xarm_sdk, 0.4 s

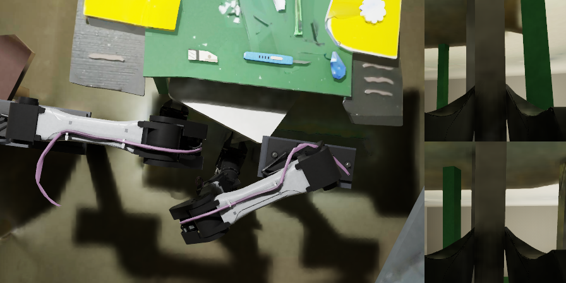R 39 -189 146, 65 -11 -75, 15 99 -1, 30. L 121 16 219, 55 -6 -83, 15 99 2, 30. Camera -1 2 1374, 2 -9 -100, 13 -99 9
right.set_servo_cartesian([39.4, -189.4, 146.1, -179.5, 41.4, 171.4])
right.set_gripper_position(297)
left.set_servo_cartesian([120.9, 15.9, 219.1, 178.5, 33.4, 170.5])
left.set_gripper_position(293)

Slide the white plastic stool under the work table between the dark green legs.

right.set_servo_cartesian([40.6, -190.3, 147.0, -179.5, 41.8, 171.4])
right.set_gripper_position(0)
left.set_servo_cartesian([122.6, 15.8, 221.7, 179.1, 34.2, 171.4])
left.set_gripper_position(0)
